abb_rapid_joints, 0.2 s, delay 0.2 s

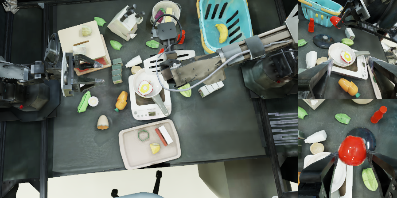R joints 9 14 3 -36 80 103, 50 -51 157, 58 3 -81, 10 -99 3, 48. L joints -1 -40 76 -7 -24 -17, 5 163 187, 2 -98 -21, -92 -10 38, 60. Camera -219 24 783, 21 -1 -98, -9 -100 -1
T_ROB_R: MoveAbsJ [9.1,14.0,2.8,-35.8,80.4,103.0], vmax, fine, tool0;
T_ROB_R: g_MoveTo 47.6;
T_ROB_L: MoveAbsJ [-1.1,-40.1,76.5,-6.7,-24.5,-16.9], vmax, fine, tool0;
T_ROB_L: g_MoveTo 60.2;

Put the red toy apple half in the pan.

T_ROB_R: MoveAbsJ [11.6,29.2,-14.1,-36.9,90.9,115.3], vmax, fine, tool0;
T_ROB_R: g_MoveTo 4.0;
